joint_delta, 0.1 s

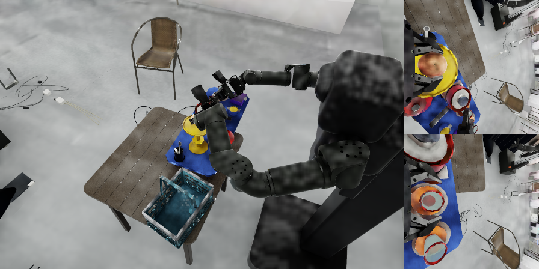R joints -39 -42 41 -77 -80 37 -37, 628 -337 209, 70 -12 -70, -17 -99 0, 70. L joints -76 28 -75 -88 109 48 46, 583 1 358, 59 -31 -75, -47 -88 0, 47. Camera 228 750 1192, 26 -60 -75, -92 -39 0

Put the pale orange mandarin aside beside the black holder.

R520468478433459515456501 L507558511440511502503454
